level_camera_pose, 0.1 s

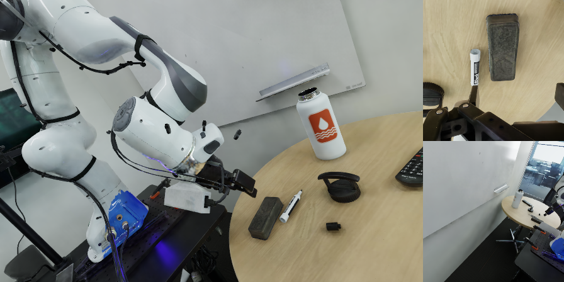R -78 303 468, 27 91 31, -75 -1 66, 87. Camera 430, -16 28 95, 88 48 0
R480576367527591531425499566087

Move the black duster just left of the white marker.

done
